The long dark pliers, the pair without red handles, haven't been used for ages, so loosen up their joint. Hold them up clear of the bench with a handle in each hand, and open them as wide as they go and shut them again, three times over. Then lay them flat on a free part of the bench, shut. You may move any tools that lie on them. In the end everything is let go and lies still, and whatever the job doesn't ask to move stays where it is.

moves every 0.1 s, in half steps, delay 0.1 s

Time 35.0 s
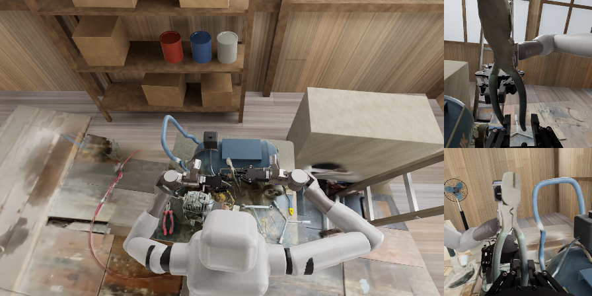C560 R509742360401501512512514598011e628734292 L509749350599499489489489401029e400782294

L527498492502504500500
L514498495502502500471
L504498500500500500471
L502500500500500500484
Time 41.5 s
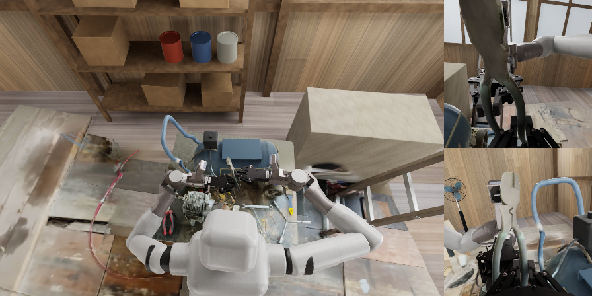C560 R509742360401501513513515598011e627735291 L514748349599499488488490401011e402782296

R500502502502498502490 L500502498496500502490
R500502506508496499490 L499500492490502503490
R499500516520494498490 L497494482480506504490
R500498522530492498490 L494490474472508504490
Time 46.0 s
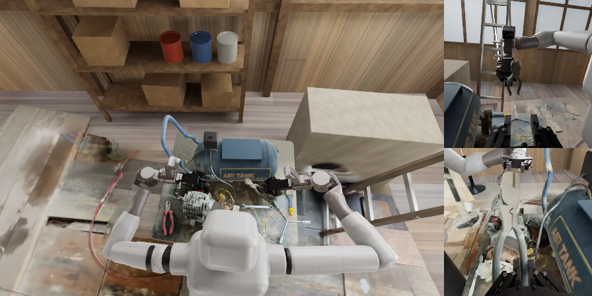C560 R541766351407537502504506600011e631729276 L482749353599499487487490401028e385769287

R591580479503496464490 L498502504e478468500
R586586475503494462490 L498508504
R580590474503494458490 L498504502
R566598471501496456490 L498502504
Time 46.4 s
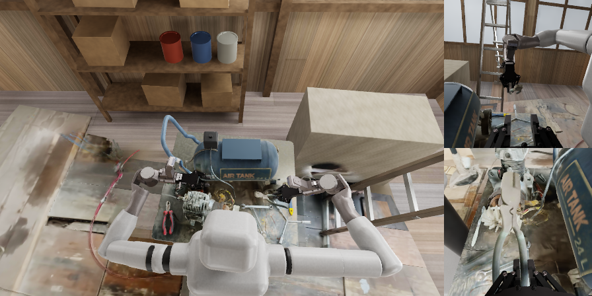C560 R559784347422563499500502600011e631727271 L482749352599498487487490401028e383765287

R554604466500494454490 L498502504e488480501
R523610464500494452490 L500502504e486476501
R497612466500498452490 L498506504
R458608469499498462490 L498504504
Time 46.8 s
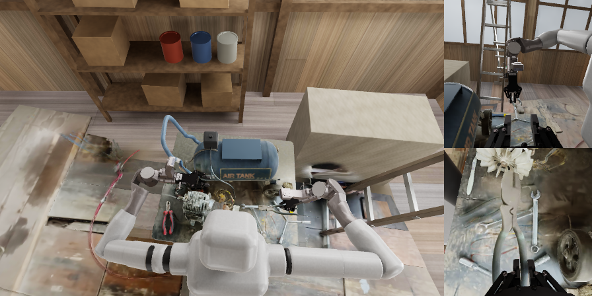C560 R569807342450587499499500600011e631727271 L482749353599498487487490401028e381763287

R436604471500498468490 L498502504
R428594475498498478490
R430586479497498488490e480586554 Le488480501
R453576488497498492490e479578534 Le488476501
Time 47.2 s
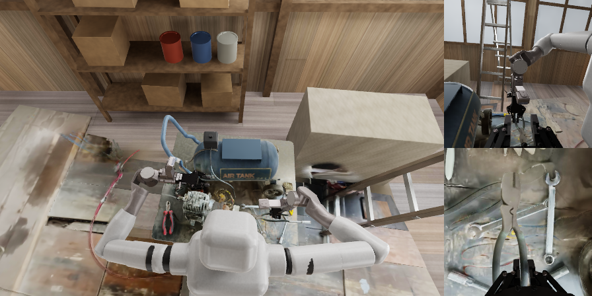C560 R559827338471596500499500600011e629736282 L482748353599498487487490401028e381762287

R465572487 L498506504
R481552491 L500502504
R494534496 L498502504
R500516498 L498502504
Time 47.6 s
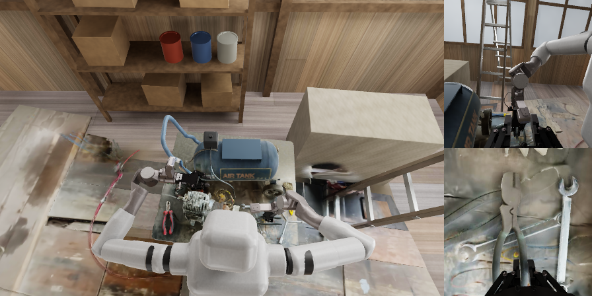C560 R553839337472596499499501600011e626746287 L482749353599498487487490401028e379759287

R502506498 Le494490500
Le494490500
L498504504
L498502504
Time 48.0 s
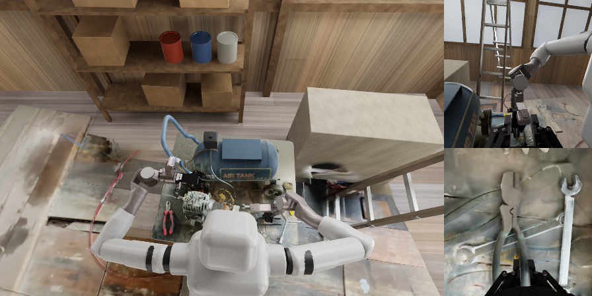C560 R553840337472596499499501600011e626747287 L482749352599498487487490401028e379758287

L498502504
hold
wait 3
R500504500
R500508500
